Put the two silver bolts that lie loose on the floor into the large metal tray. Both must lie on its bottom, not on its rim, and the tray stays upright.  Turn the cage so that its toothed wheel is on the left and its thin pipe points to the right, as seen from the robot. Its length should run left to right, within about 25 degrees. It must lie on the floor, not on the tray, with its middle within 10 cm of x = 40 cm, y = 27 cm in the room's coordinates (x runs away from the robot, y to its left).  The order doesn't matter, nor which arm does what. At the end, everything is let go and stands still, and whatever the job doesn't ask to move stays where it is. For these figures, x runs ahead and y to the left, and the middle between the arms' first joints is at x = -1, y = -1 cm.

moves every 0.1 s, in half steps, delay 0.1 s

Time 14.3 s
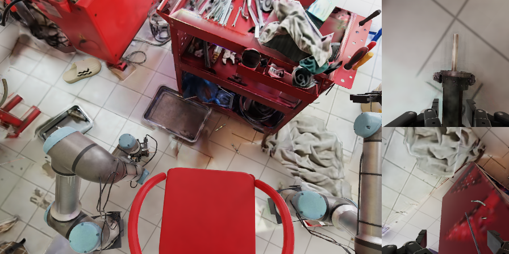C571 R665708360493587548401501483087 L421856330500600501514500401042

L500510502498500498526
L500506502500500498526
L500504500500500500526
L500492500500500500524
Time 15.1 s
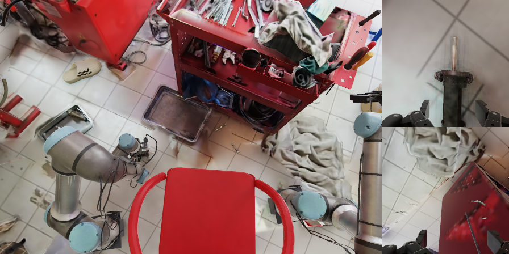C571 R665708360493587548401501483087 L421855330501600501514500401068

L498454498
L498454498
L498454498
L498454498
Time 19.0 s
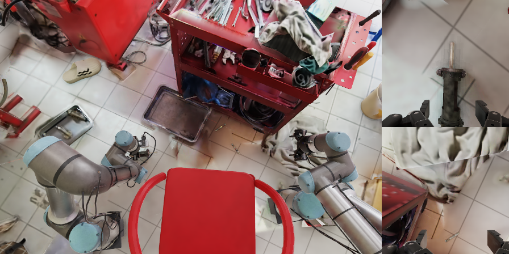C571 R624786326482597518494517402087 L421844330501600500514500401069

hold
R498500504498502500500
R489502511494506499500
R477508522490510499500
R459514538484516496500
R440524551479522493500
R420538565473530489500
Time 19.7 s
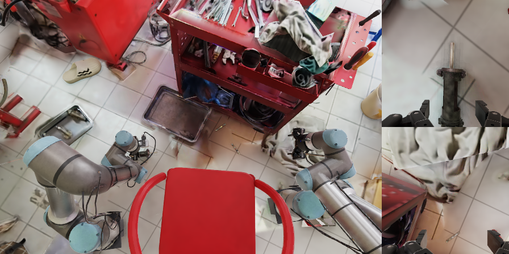C571 R621787328484598515490513401087 L421844330501600500514500401069

R401556573469534486500
R382576579468540480500
R368598579469542476500
R356622576469544472500
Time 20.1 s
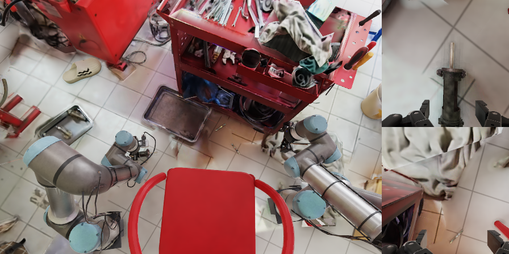C571 R610792337490599504478502403087 L421844330501600500514500401069

R349646565471546468500
R347668553474546465500
R351684537478544461500
R363694522483542460500
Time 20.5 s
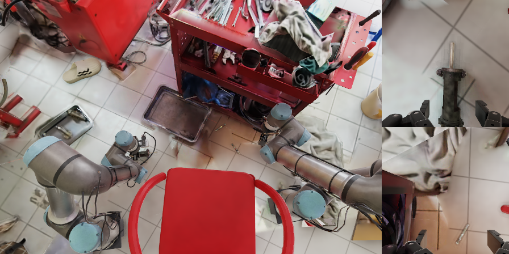C571 R593808345502600492460494409087 L421844330501600500514500401069

R376696508488540460500
R394688496492534463500
R415672486496530467500
R436644482497524473500
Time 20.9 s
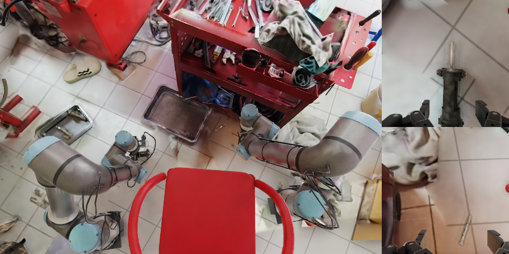C571 R577831347516597485444496417087 L421844330501600500514500401069

R455608485498518480500
R473572489499512488500
R485542494499506492500
R492522497
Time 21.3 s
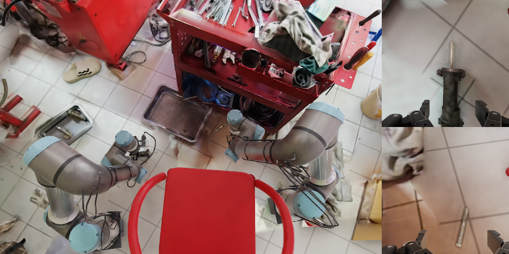C571 R571845345524595482438501422087 L421844330501600500514500401069

R496512500
R498506500
R500504500
hold
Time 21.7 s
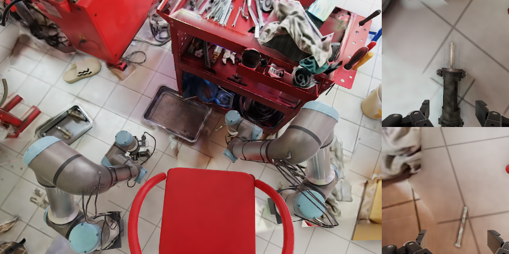C571 R570847345525595482437502422087 L421844330501600500514500401069

hold
hold
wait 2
R501508492500502500460
R502516484500502500460
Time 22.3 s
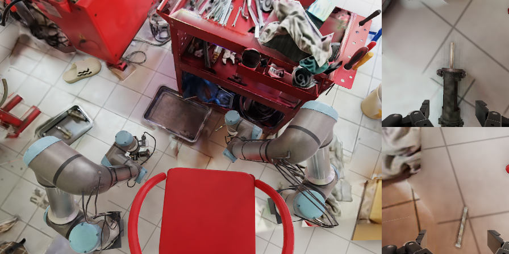C571 R570847345525595482437502422087 L421844330501600500514500401069

R503524478500504498460
R503530474
R503534474498504498460
R503538474498504498468
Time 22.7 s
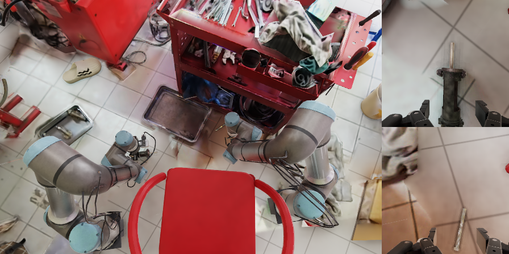C571 R571849343526595482436502423055 L421844330501600500514500401069

R503540476498504498482
R502542480498502498483
R502542484500502498490
R501544488
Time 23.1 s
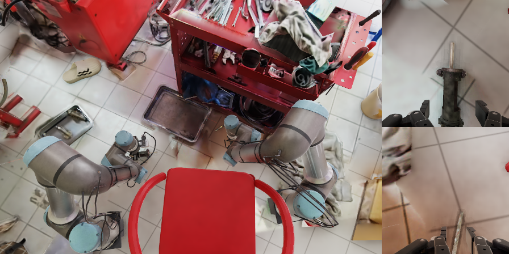C571 R571854340526595481435503424031 L421844330501600500514500401069

R501538490
R501534494
R500526496
R500520498
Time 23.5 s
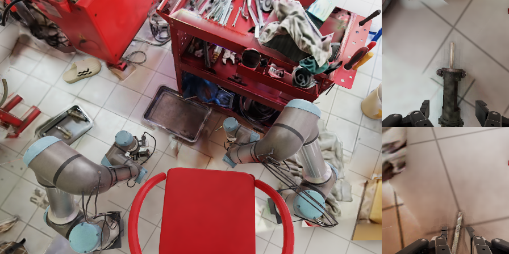C571 R571859339527594481435503424030 L421844330501600500514500401069

R500514498
R500508500
R500504500500500500470
R498502500500500500470
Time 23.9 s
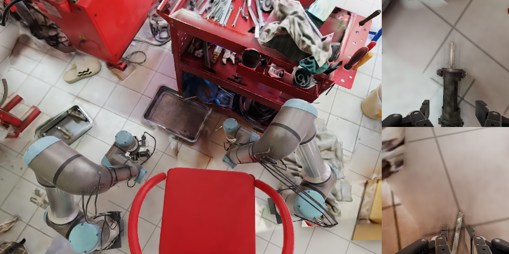C571 R571861339527594481435503424030 L421844330501600500514500401069

R498500500500500500470
hold
R500496500500500500481
R500492500500500500493
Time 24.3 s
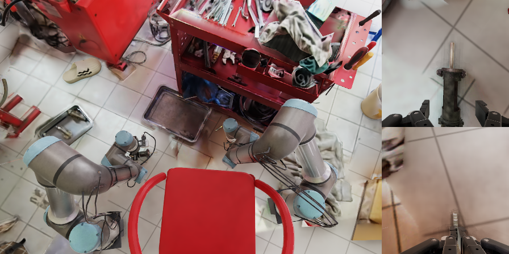C571 R571861339527594481435503424007 L421844330501600500514500401069

R500482500500500500493
R498472502500500500493
R494464503
R491460505
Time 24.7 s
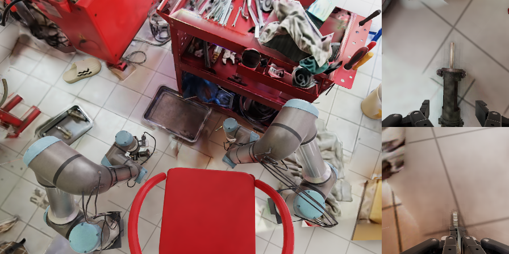C571 R571859339527594481435503424007 L421844330501600500514500401069

R487458507
R483458510
R481458512
R478460514
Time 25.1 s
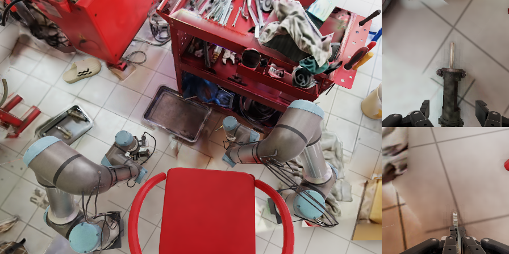C571 R570855340527594481435503424007 L421844330501600500514500401069

R476462513
R474464515
R472466515
R470466515
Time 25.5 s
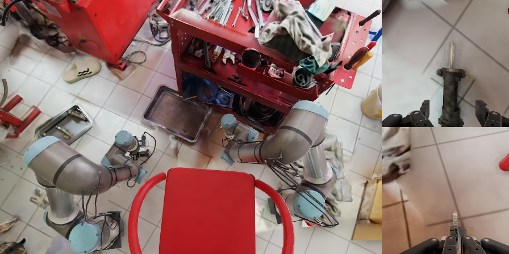C571 R567851341527594481435503424007 L421844330501600500514500401069

R468468516
R468468516
R474476513
R483482508
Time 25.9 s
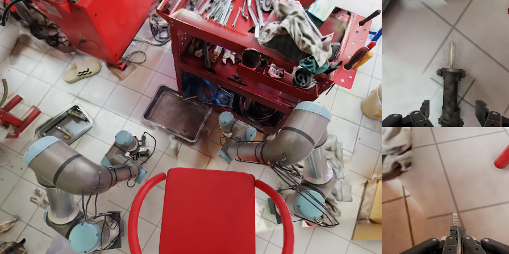C571 R564847343527594481435503424007 L421844330501600500514500401069

R489488505
R494492503
R496494502
R498496502
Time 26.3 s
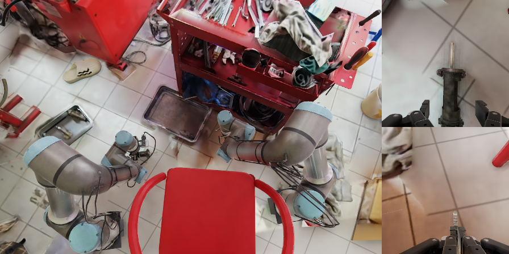C571 R563846344527594481435503424007 L421844330501600500514500401069

R498496500
hold
hold
hold
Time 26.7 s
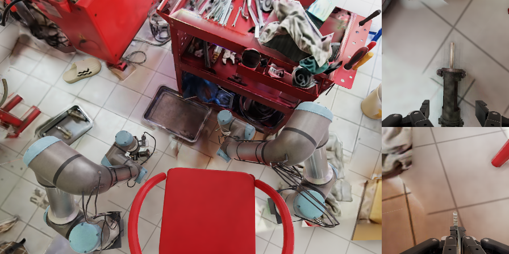C571 R562845344527594481435503424007 L421844330501600500514500401069

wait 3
R496502504500496500493
R480504518500488502493
R455504539500474504493
R424506564499458506493
R396506585499442506493
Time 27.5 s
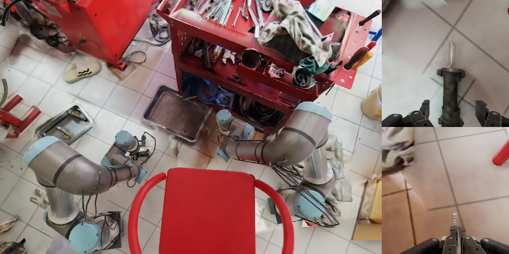C571 R560845346527595482438503422007 L421844330501600500514500401069

R367506603499428506493
R346506615501414506493
R327504623500406504493
R317500624500400502493
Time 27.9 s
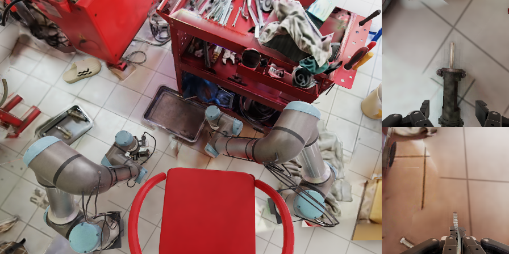C571 R545846357528595490462501407007 L421844330501600500514500401068

R311498621500396500493
R313496615500398498493
R321494604500402496493
R336492592501410494493
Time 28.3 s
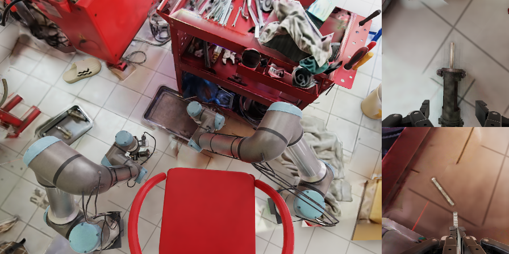C571 R523845372529596502503501400007 L421844330501600500514500401069

R356492578501420494493
R382492561501434494493
R414496544501452494493
R444498528500468496493
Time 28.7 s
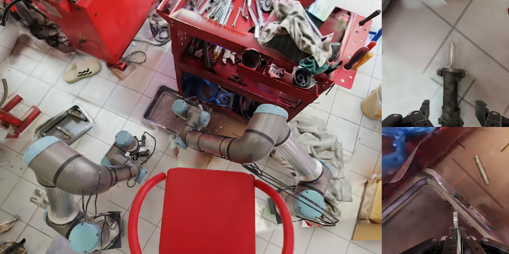C571 R505844382528595512537501407007 L421844330501600500514500401069

R468500516500482498493
R485502508500490498493
R493502505
R498504502
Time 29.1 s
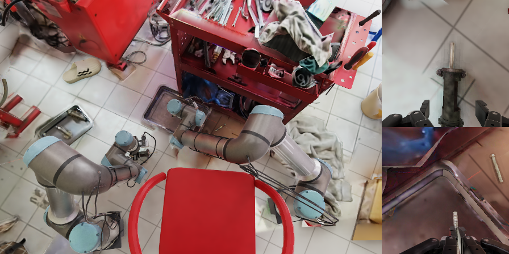C571 R500843384528595515546501411007 L421844330501600500514500401069

R500504502
R500504500
hold
hold
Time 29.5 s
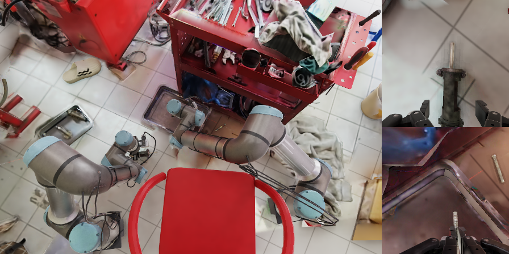C571 R499844384528595515547500412007 L421844330501600500514500401069

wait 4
R500508500
R500518500
R500528500
R500536500
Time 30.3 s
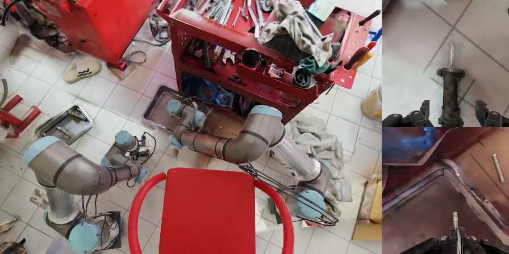C571 R499845384529595515547500412007 L421844330501600500514500401069

R500542500
R500544500
R500544502
R500546502
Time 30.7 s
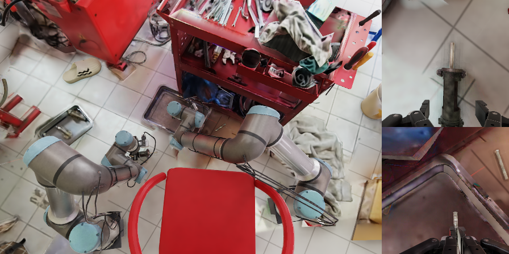C571 R500850384529595515547500412007 L421844330501600500514500401069

R498546502
R498546502
R500540500
R500536500
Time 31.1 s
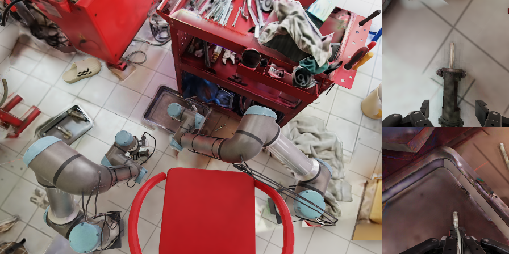C571 R500855384529595515547500412007 L421844330501600500514500401069

R500528500
R500522502
R498514502500500500533
R498508502500500500533
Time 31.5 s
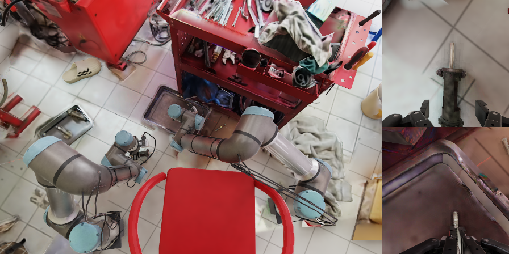C571 R500859384529595515547500412007 L421844330501600500514500401069

R500494502500500500533
R500482500500500500533
R500472500500500500525
R500460500500500502510
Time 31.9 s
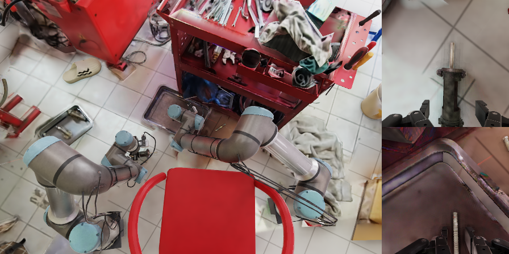C571 R500859384529595515547500412035 L421844330501600500514500401069

R498454502
R500452502
R500452502
R500452502
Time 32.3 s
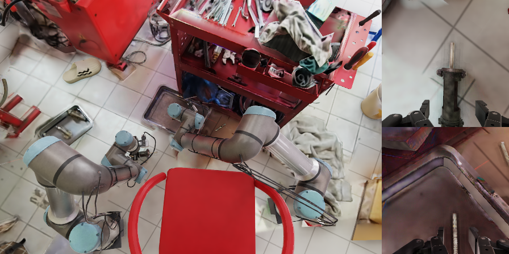C571 R499854384528595515547500412040 L421844330501600500514500401069

R500452502
R500452500
R500462500
R500472500
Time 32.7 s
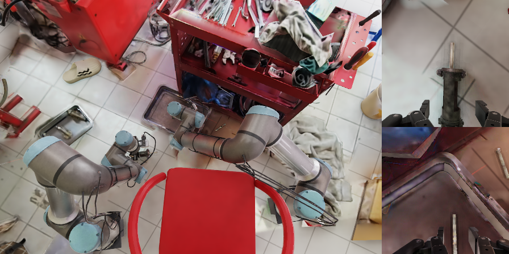C571 R499849384528595515547500412040 L421844330501600500514500401069

R500482500
R500490500
R500494502
hold
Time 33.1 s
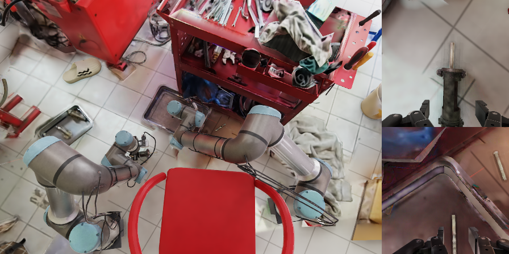C571 R499847384528595515547500412040 L421844330501600500514500401069

hold
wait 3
R510502499
R539504494500498498500
R584506486502496496500
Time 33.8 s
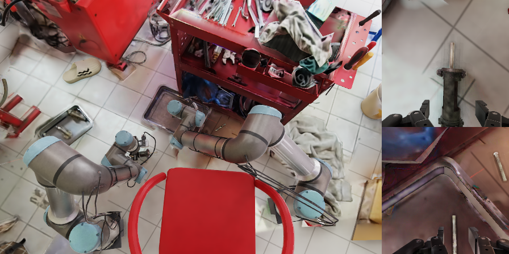C571 R500846384528595515547500412040 L421844330501600500514500401069

R636506475503494494500
R679506466505492493500
R708504456505490493500
R717500449505490493500
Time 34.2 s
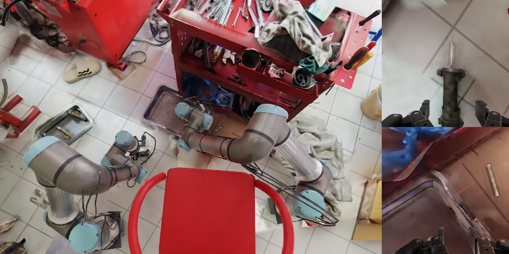C571 R514847382529594517549500413040 L421844330501600500514500401069

R703496447503490492500
R664494455503492494500
R612496469502494496500
R569496480
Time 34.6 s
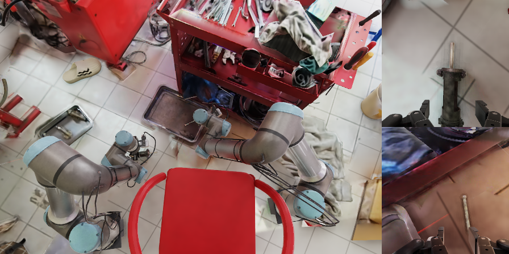C571 R537847376531593519552500415040 L421844330501600500514500401069

R535498490
R517498496
R508498499
R504500498
